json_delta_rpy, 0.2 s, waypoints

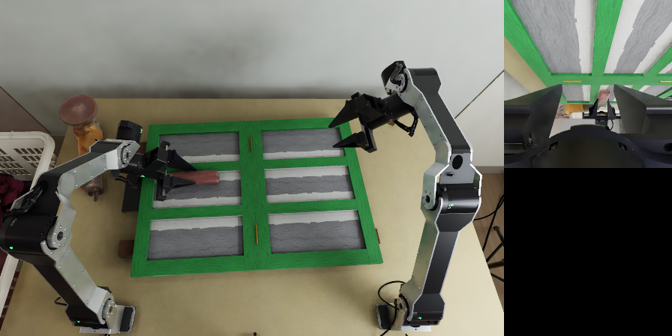R 428 -211 153, -4 70 -71, -100 -5 0, 60. L 349 175 70, 5 -82 -57, 100 6 0, 38. Camera -1 15 810, 45 -1 -89, 0 -100 1

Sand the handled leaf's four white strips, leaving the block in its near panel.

{"right": {"position": {"x": 0.0, "y": 0.1, "z": 0.1}, "grip": 0.69}, "left": {"position": {"x": -1.0, "y": -17.3, "z": -2.7}, "rotation": {"roll": 0.4, "pitch": 0.2, "yaw": -0.7}, "grip": 0.00}}
